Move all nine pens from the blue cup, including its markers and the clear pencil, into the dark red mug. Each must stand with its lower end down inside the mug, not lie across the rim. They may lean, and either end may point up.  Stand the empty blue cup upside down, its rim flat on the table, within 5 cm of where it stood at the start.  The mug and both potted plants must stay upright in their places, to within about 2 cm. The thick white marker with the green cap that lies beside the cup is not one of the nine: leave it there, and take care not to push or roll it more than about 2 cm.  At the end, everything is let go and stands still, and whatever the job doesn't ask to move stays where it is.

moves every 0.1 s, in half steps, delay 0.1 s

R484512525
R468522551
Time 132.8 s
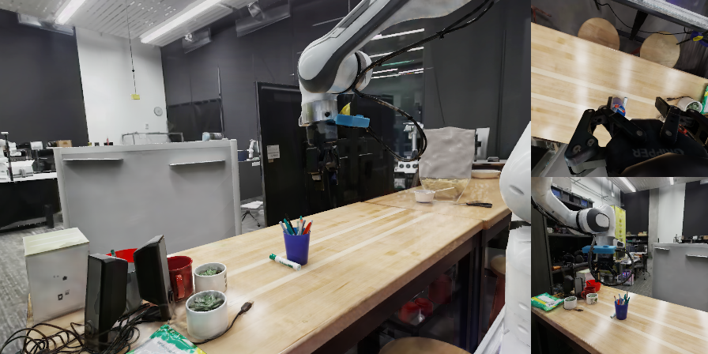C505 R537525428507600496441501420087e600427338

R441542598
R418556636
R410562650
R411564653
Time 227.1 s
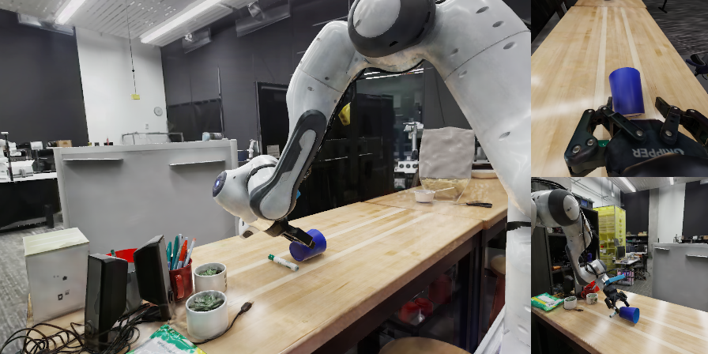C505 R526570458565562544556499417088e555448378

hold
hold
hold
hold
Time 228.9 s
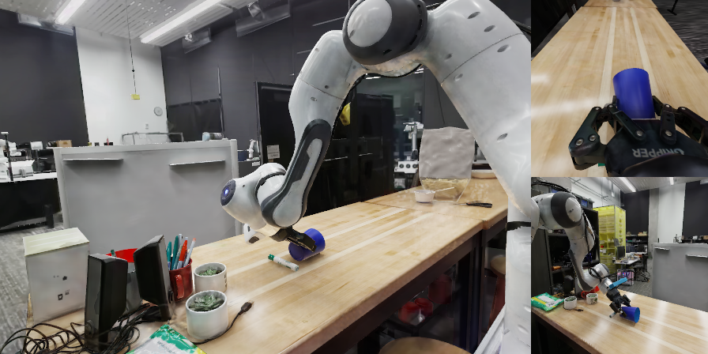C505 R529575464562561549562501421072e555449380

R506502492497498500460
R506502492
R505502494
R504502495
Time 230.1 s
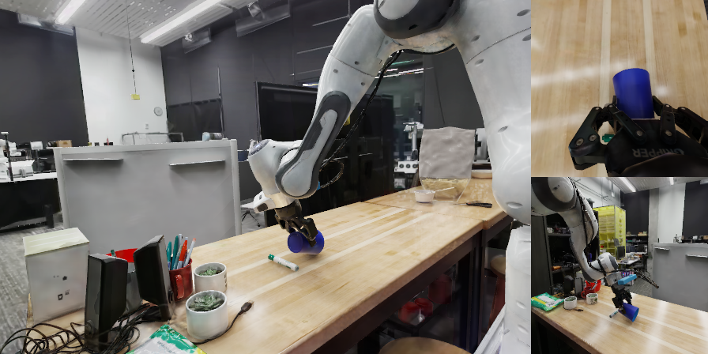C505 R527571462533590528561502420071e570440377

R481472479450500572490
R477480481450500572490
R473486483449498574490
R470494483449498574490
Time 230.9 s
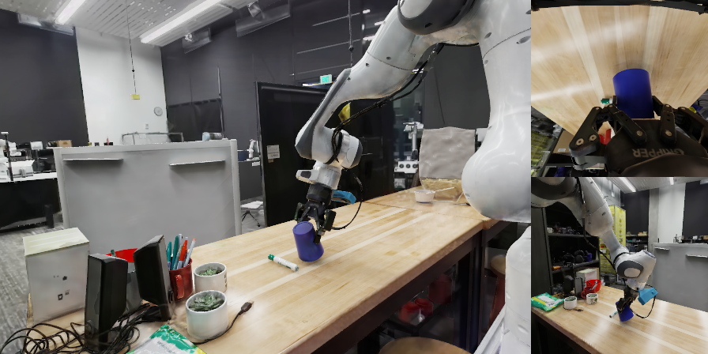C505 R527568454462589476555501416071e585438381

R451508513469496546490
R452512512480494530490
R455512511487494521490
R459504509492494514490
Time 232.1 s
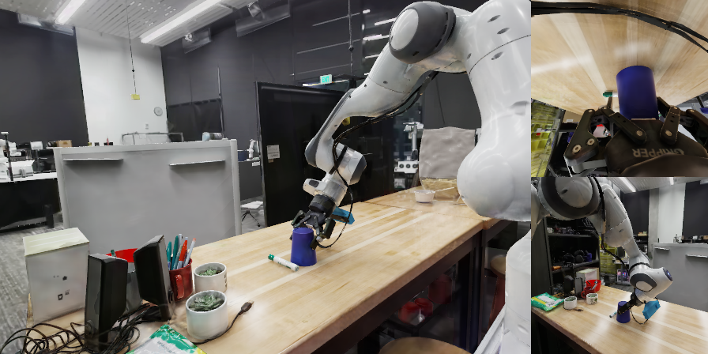C505 R521572455443573462556500417087e588446394

R496496502
hold
R504498498
R505500496
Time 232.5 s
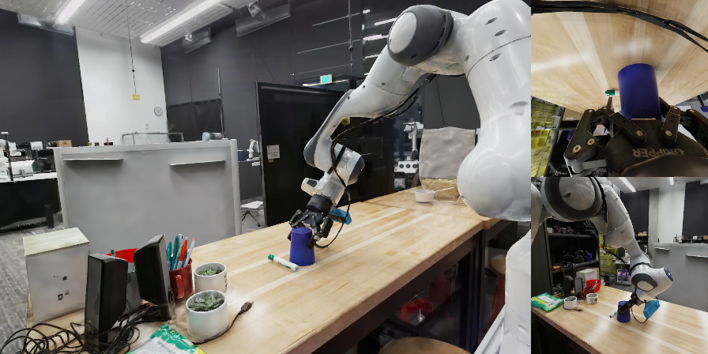C505 R520571455442572461556500417087e588447395

R505500496
R516484505500504500500
R525470513499506502500
R531446518499510504500
R535428520498512506500
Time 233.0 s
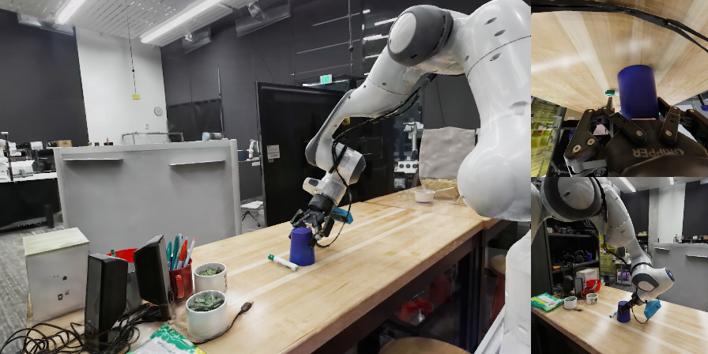C505 R521570457441571461555500416087e588446394

R534392518497516508500
R532366514496520509500
R530360510495520506500
R528366506494520505500
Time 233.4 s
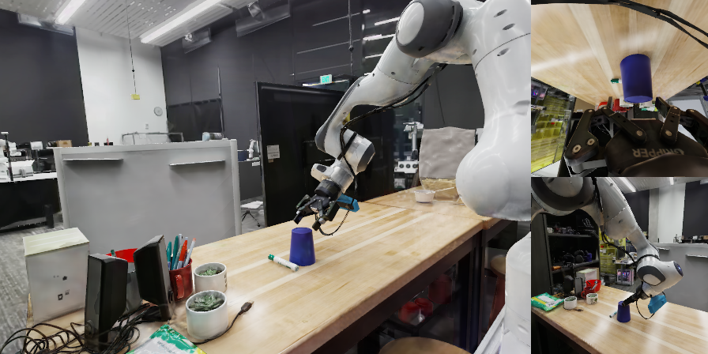C505 R525556461435567464549501413087e591442390

R521398498493516502500
R516426495494514501500
R511462491496510499500
R510486490497506498500
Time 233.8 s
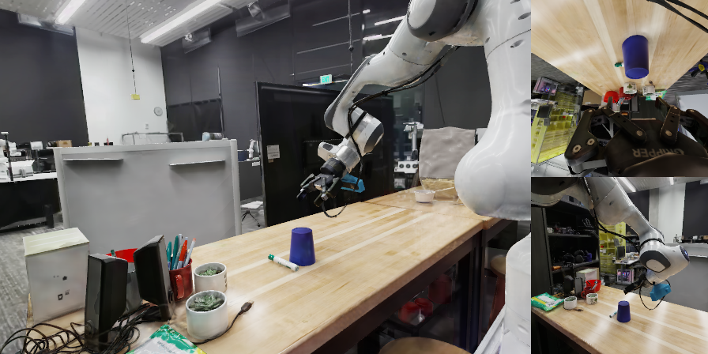C505 R528540463430564468543502410087e592438382

R509498487497504498500
R509502487495504496500
R509502487495504496500
R508504489497504498500
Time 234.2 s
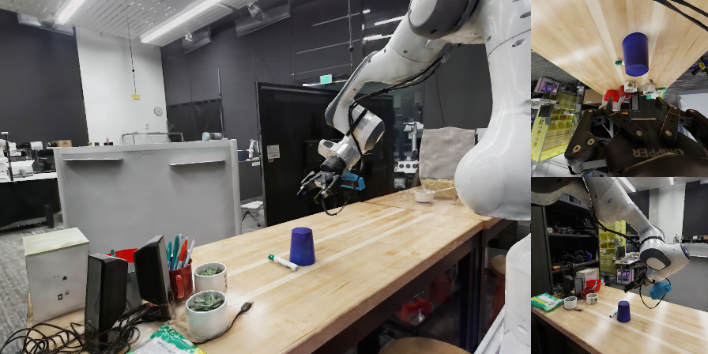C505 R528539463430563468543501410087e592437381

R508502489
R506500492
R502498494
R498496496
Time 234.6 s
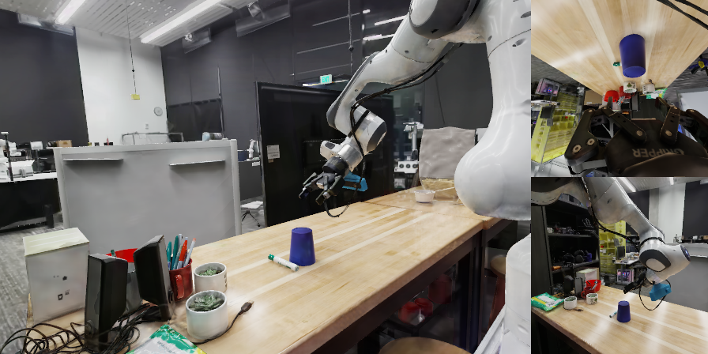C505 R529539462430563468541500409087e592437381

R497498498
hold
hold
R499504504
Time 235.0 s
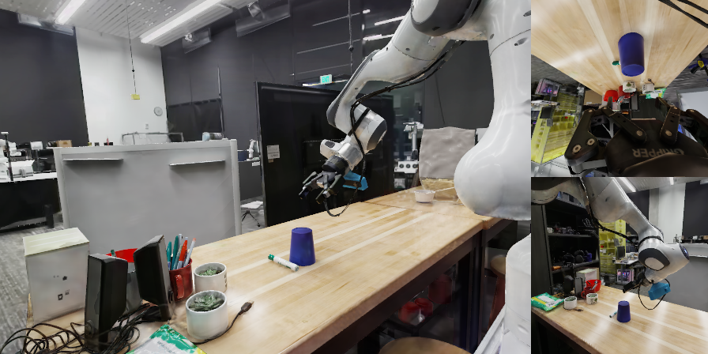C505 R529538461430564468542500409087e592436380

R501504506
R501504506
R499504504
R498502503
R498502503
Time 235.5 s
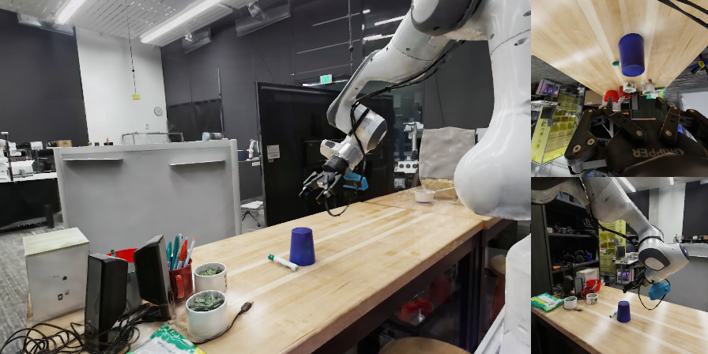C505 R529539461430564468541500409087e592436380

hold
hold
hold
hold
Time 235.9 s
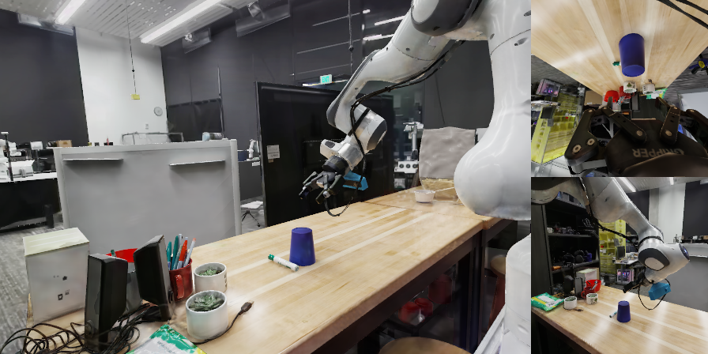C505 R529539461430564468541500409087e592436380

hold
hold
hold
hold
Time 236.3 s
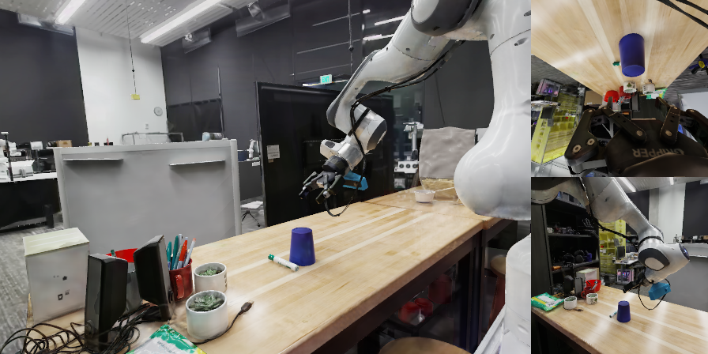C505 R529539461430564468541500409087e592436380

hold
hold
hold
hold
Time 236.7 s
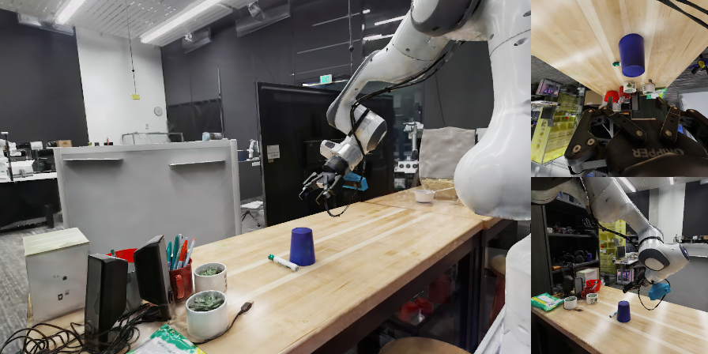C505 R529539461430564468541500409087e592436380

done
